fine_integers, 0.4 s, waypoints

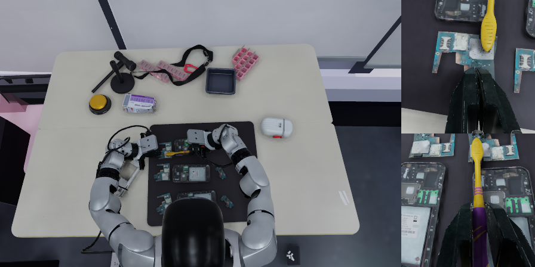R 334 19 30, -8 73 -68, 100 4 -7, 12. L 336 134 17, 11 -67 -73, -99 -15 -1, 0. Camera -1 -19 989, 38 0 -92, -5 -100 -2
33426,1927,3019,-16977,-17214,-6710,1158,33595,13385,1747,19353,-16715,7714,0

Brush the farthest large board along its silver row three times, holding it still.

36881,2036,3336,-18237,-16991,-8762,0,33210,13513,964,19555,-16651,7377,0
